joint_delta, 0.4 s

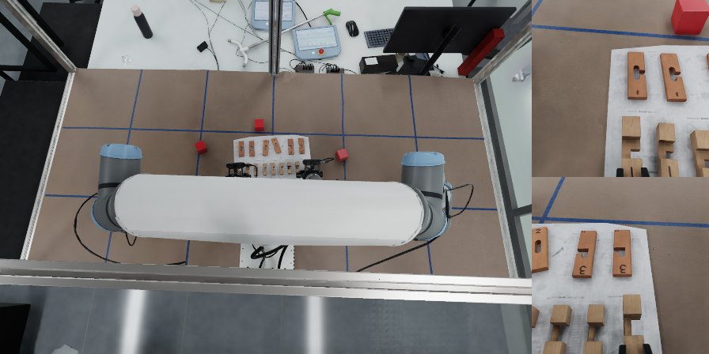R joints 10 -77 110 -73 63 78, 362 -194 59, 56 4 -83, 7 -100 0, 18. L joints -7 -111 -109 -96 -61 -90, 336 161 57, 55 4 -83, 8 -100 0, 18. Camera -181 -4 1635, 30 1 -95, 3 -100 -1

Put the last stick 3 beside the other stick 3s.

R497505474517497506483 L500493527488496495482
